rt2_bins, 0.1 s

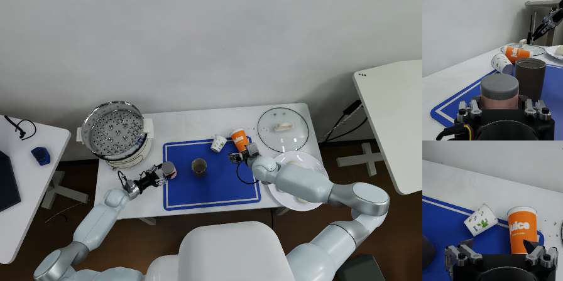R 552 -167 137, 62 24 -75, 34 -94 -2, 89. L 502 166 86, 53 -78 -32, -83 -56 0, 61. Camera 66 -16 1313, 42 -2 -91, -9 -100 -1

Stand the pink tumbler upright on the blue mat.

0 136 117 120 122 133 125 0 128 128 127 128 128 128 114
